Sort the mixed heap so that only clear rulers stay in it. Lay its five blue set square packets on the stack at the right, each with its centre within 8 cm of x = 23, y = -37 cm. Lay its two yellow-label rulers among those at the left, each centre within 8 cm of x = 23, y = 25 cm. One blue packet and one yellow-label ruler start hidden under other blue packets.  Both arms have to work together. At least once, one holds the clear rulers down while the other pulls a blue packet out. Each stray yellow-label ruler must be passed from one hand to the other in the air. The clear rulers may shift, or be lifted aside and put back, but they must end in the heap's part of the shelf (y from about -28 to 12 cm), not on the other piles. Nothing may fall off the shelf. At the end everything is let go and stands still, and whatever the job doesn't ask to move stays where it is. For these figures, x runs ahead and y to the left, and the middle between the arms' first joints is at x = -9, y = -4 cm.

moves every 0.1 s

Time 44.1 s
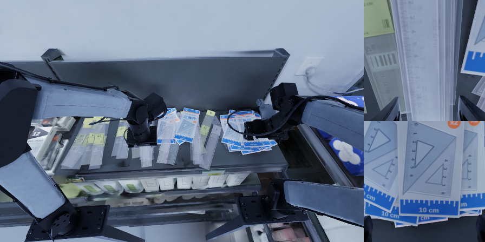C550 R576625338499595532600500506094 L468636332497599511600502509054

L534470496505514499500
L548479492506521500500
L545491491505521501500
L535499495505518502500
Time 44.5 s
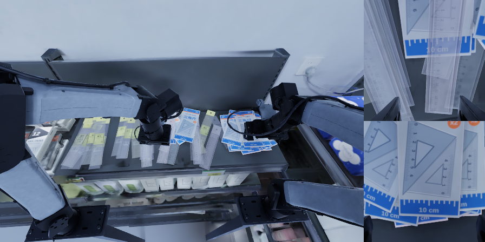C550 R576625338499595532600500506094 L482630329503599516599499490054

L517503499503510503500
L508502503503505502500
L506499505503503501500
L505498505503502500500
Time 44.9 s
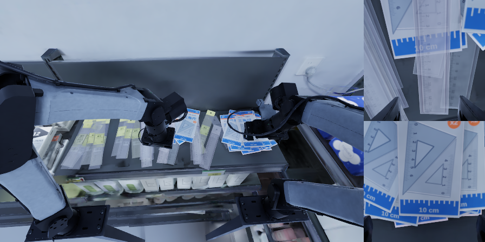C550 R576625338499595532600500506094 L484631328502599516599500485054

L505498504503502500500
L505498504503501500500
L505498503
L504499502
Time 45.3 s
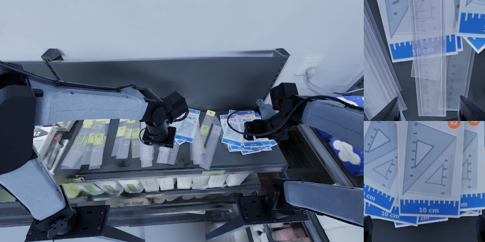C550 R576625338499595532600500506094 L485630329502598518599501484054

L502500501
hold
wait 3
L500505499
L500509498
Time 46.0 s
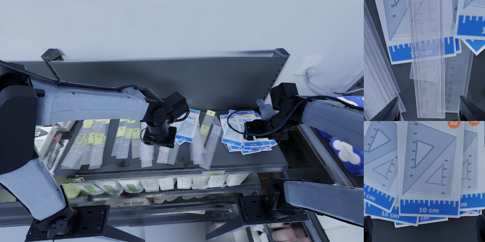C550 R576625338499595532600500506094 L485630330503598519599501483054

L500520495500497500500
L499530492499496501500
L498535491499495501500
L498532493499495500500
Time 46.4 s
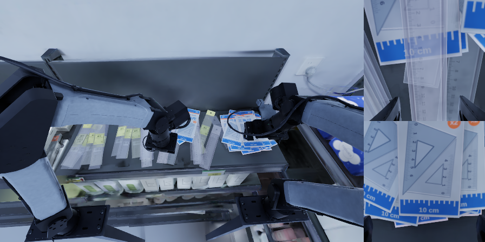C550 R576625338499595532600500506094 L486638328501598518599502485054

L499523497500496499500
L500515499501497499500
L500510500
L498508498
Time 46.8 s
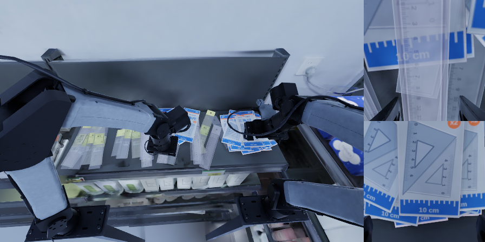C550 R576625338499595532600500506094 L487642328502598520599501486054

L496507497499498501494
L494507496499498501494
L494507496498498501488
L493508495498498502492
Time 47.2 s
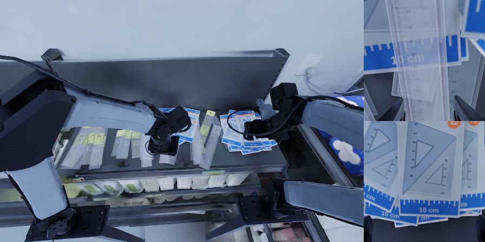C550 R576625338499595532600500506094 L488642328504598521599499487043

L492507495498498502489
L491506495498499503492
L490499495498499503491
L490492495497500503492
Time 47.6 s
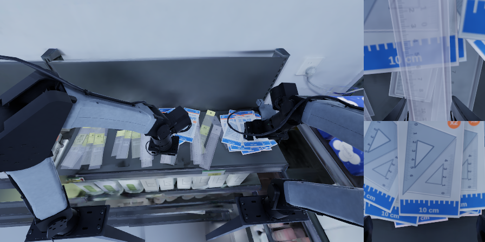C550 R576625338499595532600500506094 L488642328504598521599498487039

L489480496498500503492
L489469497498500503492
L490464499
L496462504
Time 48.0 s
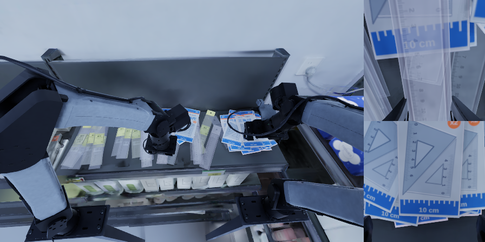C550 R576625338499595532600500506094 L485638326499599517599503488039

L498470506
L498479505
L498484504
L500485506502500498490
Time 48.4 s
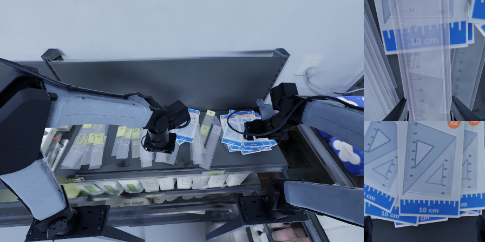C550 R576625338499595532600500506094 L484635326498599516599504488039

L502485506502500497490
L503486506503500497490
L503490504502501497490
L501496502
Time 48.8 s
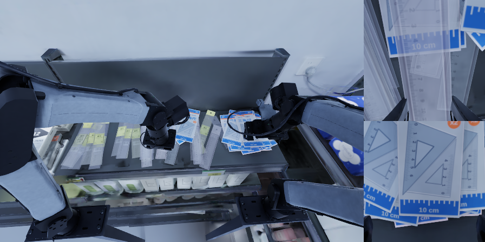C550 R576625338499595532600500506094 L484632328501598519599501488039

hold
hold
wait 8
L493501501499497500490
L484501502498495500490
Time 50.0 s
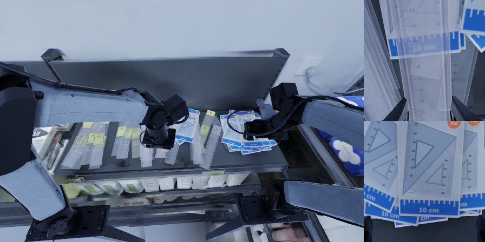C550 R576625338499595532600500506094 L484631328501598519599501489039

R497500501 L466506505497490501490
R494500502500501500500 L452510505495487501490
R477499507499503500500 L455515504496488501490
R462498513498506500500 L466519502497491500490
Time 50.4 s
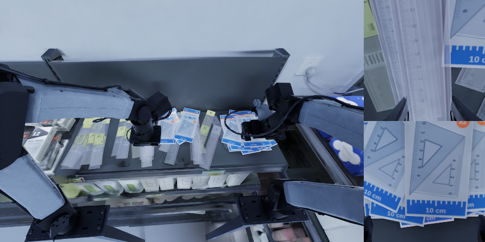C550 R571626338498595530600500507094 L470635331497599514600502503039

R444496521498510501500 L485518499498496499490
R437493526498515501500 L496515498
R433494527498518501500 L501509499500500498517
R433496526498520501500 L500508499500500499517
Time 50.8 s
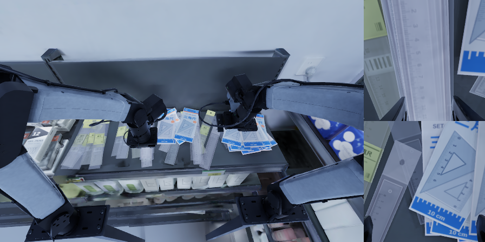C550 R548625346499596527600501504094 L468638332499599515600500505048

R434501524497521500500 L498506497499500501512
R435504523497521500500 L497505496
R437507522496520499500 L497496496
R440507520496519499500 L497488496
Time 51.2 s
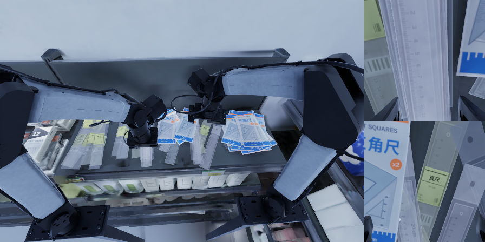C550 R523627355500597524599502490094 L468638332499599514600500505054

R454506514496516499500 L492474492499502501500
R468506508497513498500 L487462489501503501500
R489504501497510497500 L472458477503506500500
R500504497497507496500 L458461467504508501500
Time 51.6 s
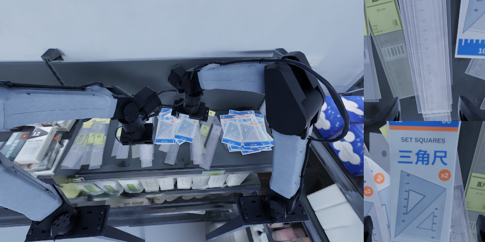C550 R511628360501598522598504479094 L464627329502598519600497502054

R505503496498504496500 L446472457504510503500
R505503497499503496500 L441480453503512505500
R503502498499502496500 L452488462502511505500
R503502499500501497500 L464493472501509505500
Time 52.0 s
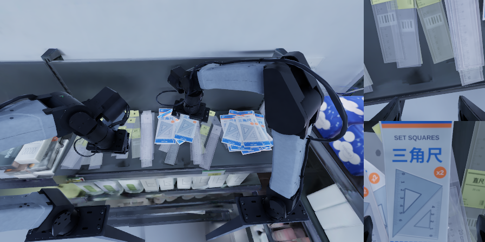C550 R511628359503598521597502477094 L449618317505597525600496493054

R502502499 L479499483499507505500
R502502499 L488504489498505505500
R501502499 L493505494498503504500
R501502499 L495504496498501503500
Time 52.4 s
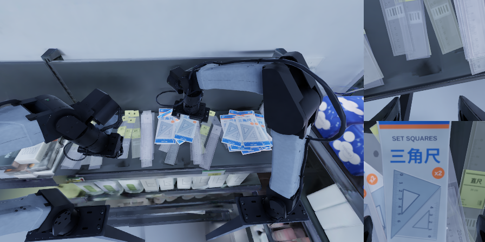C550 R512628359504598521597501476094 L446618314504597525599498489054

L496503496
L496503497
L496503497
L497502498
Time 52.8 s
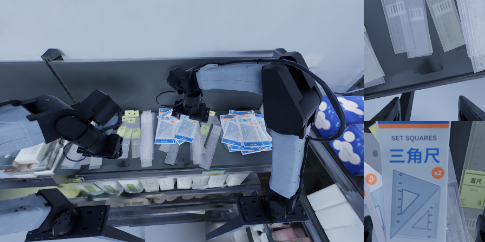C550 R512628359504598521597501476094 L445618313503597524599499488054

L498501499
hold
hold
hold
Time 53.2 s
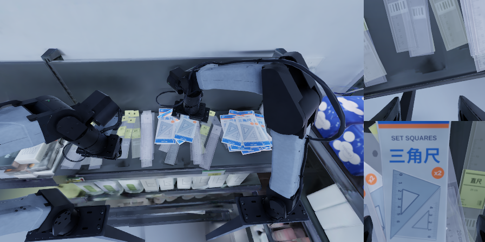C550 R512628359504598521597501476094 L445618313502597523599500489054

hold
R498504498
R496507497499501500500
R493517496
R490527495
R492531497
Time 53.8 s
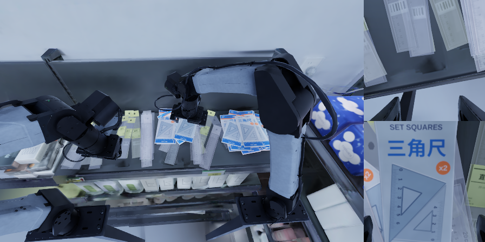C550 R510633357506598519597499477094 L445618313502597523599501489054

R493530499
R495522503
R496515504502502502500
R496510504502502502500
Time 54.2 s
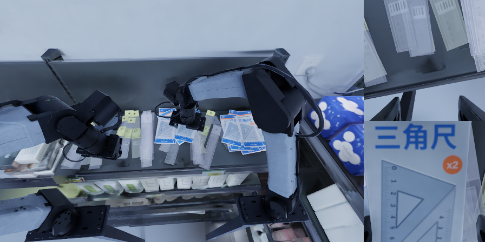C550 R510640357506598519597499476094 L445618313502597523599501489054

R497509503
R498509503
R498509503
R498509503501501501495
R498509503501501501495
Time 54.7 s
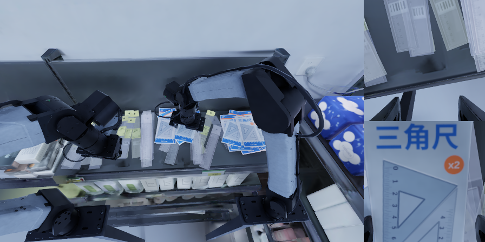C550 R509640357505598519597499476091 L445618313502597523599501489054

R498509502501501500491
R500509502501501500493
R501508502500501500490
R503508501500501499494
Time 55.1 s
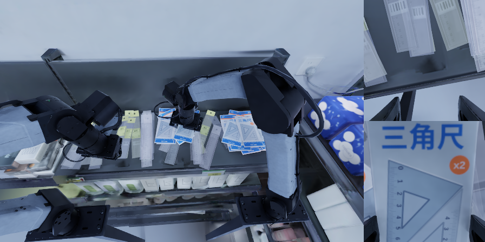C550 R508640357504598521597501476081 L445618313502597523599501489054

R504503500499501499493
R503498499499501499493
R507485497499499498493
R510472495499497498504
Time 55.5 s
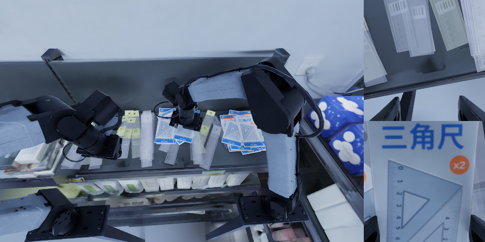C550 R508640357504598521597501476080 L445618313502597523599501489054

R520461493499492498500
R530450490499488497500
R531451491501487499500
R529460492501487500500
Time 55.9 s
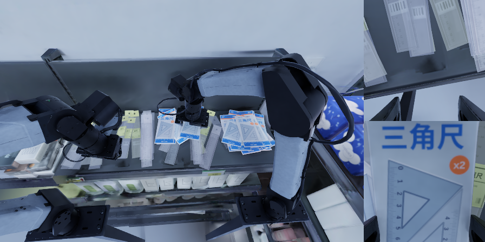C550 R515631355504598521599499483080 L445618313502597523599501489054

R519475493500490500500
R510484495499493500500
R504486497499495500500
R502485498500496501500
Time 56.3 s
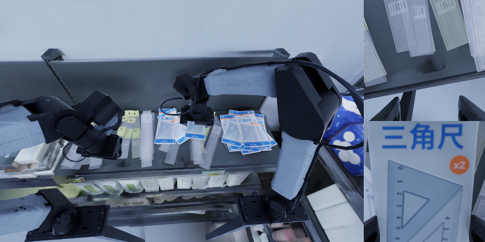C550 R518630354505598520599497489080 L445618313502597523599501489054

R502485499500497502500
R501485499501498502500
R501485500501498502500
R499487500
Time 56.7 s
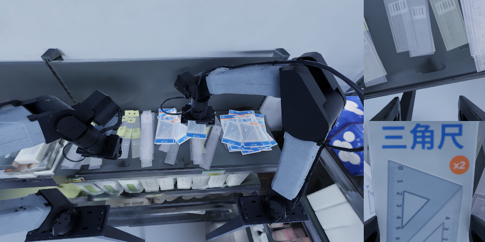C550 R519628353505598520600497491080 L445618313502597523599501489054

R499492501
R498496501
R498498502
R498498502
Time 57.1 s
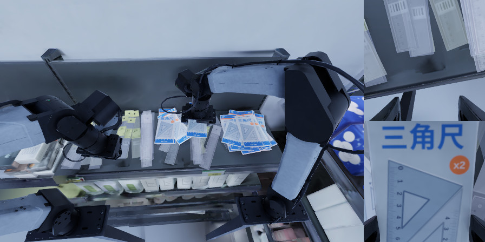C550 R519626353504598520600498491080 L445618313502597523599501489054

R498499502
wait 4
R510501500
R519501499500499500500
R542501498500497500500
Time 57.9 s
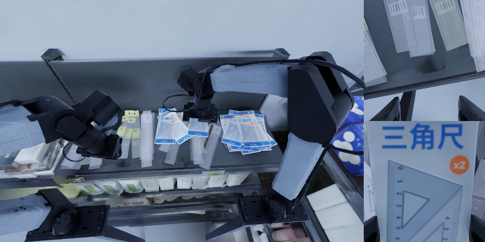C550 R522626354503598521600499491080 L445618313502597523599500489054

R560502495499494500500
R573503494499491500500
R576503495500489500500
R574506495500486500500
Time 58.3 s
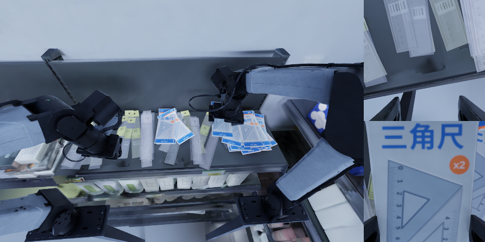C550 R547625353503598520600499491080 L445618313502597523599500489054

R573507495500484500500
R565516495500483500500
R558523495500483500500
R537531496500484500500
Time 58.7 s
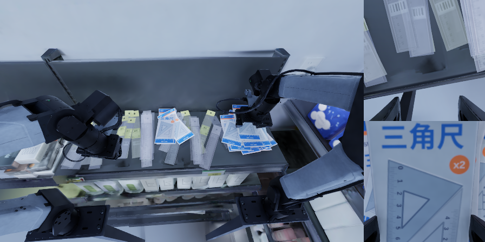C550 R572628351502598520600498497080 L445618313502597523599500489054

R521533498500486501500
R504528501501488501500
R498525502500492502500
R496519501500495501515
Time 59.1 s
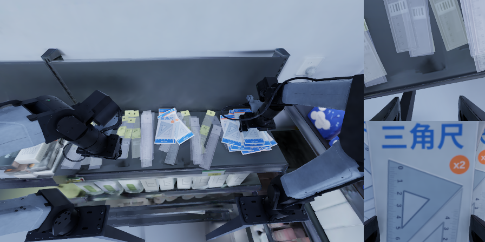C550 R575633351501598521600498507082 L445618313502597523599500489054

R497515499499497502515
R497511497498498501510
R497509495497498501500
R497498494497499501500
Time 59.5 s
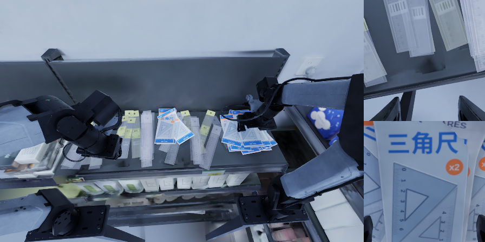C550 R575634352500597523600498508094 L445618313502597523599500489054

R496487494497499501500
R484478497
R472471500
R449480501498502500500
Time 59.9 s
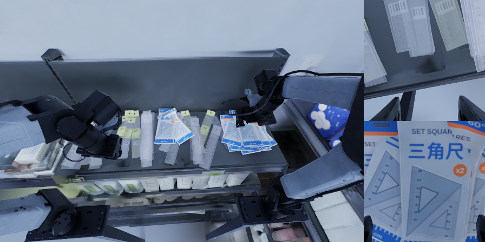C550 R570626354499597523599499511094 L445618313502597523599500489054

R435491500497505499500
R426500501496508499500
R427507503495510498500
R428510506496512497500
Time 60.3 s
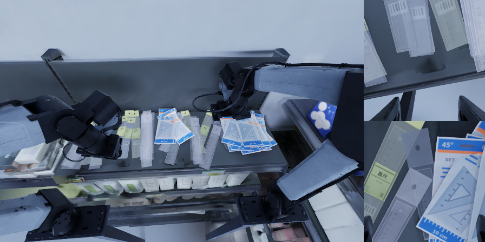C550 R543622356498597523599499513094 L445618313502597523599500489054

R429510507497513496500
R428511507498513496500
R429513507498513495500
R430516506498512495500
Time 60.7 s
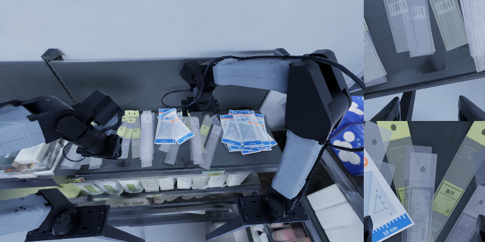C550 R516622360500597523600498508094 L445618313502597523599500489054

R431518505497512494500
R436519504497511494500
R439520503497510493500
R458520499497509492500
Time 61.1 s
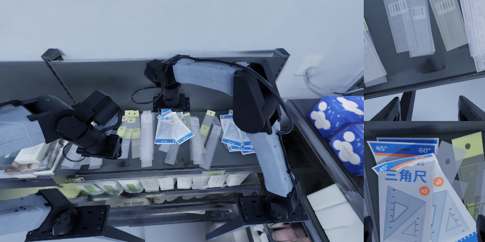C550 R489624365500597524600500503094 L445618313502597523599500489054

R474520496496508492500
R496519492495506491500
R507517493496505491500
R511517493497503492500
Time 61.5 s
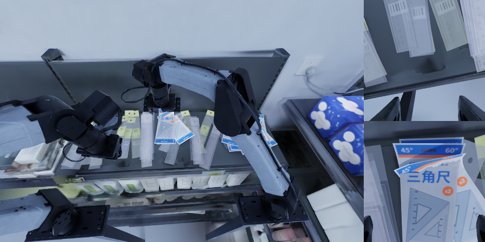C550 R484624365503597522600498499094 L445618313502597523599500489054

R508517495498503493500
R506517496498502494500
R506517496498502494500
R504516497499501495500
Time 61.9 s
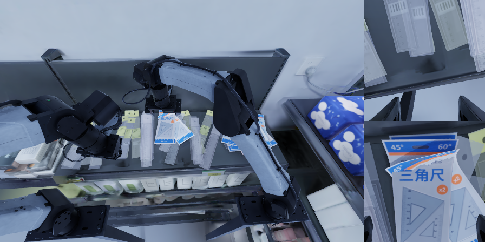C550 R485626364506598521600495497094 L445618313502597523599500489054

R502511498499501497500
R500506498
R500503498
R501502499
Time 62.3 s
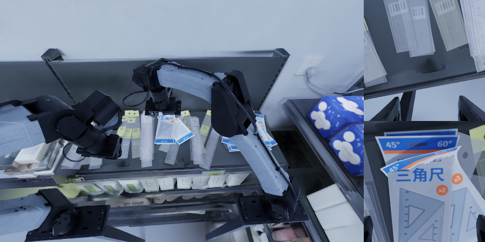C550 R485628364508597521600492496094 L445618313502597523599500489054

R501502499
R501502499
hold
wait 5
R499503499
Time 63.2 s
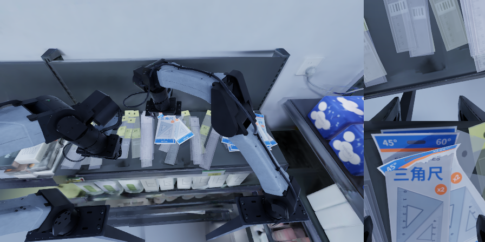C550 R486629363509597520600492496094 L445618313502597523599500489054

R499506497
R498517494
R496522494501501501500
R494521497502501503500
